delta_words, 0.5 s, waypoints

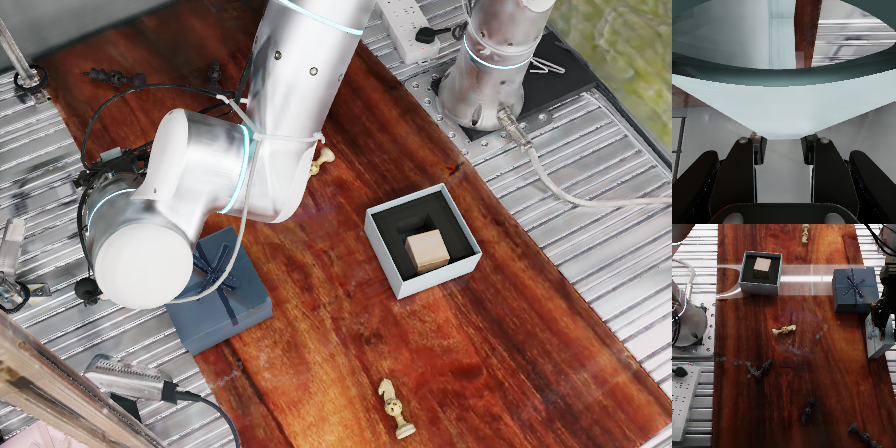R -335 859 550, -37 62 70, -89 0 -46, 32. Camera 1007, 2 89 46, 100 -2 0

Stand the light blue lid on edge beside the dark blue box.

R right 0 open 14
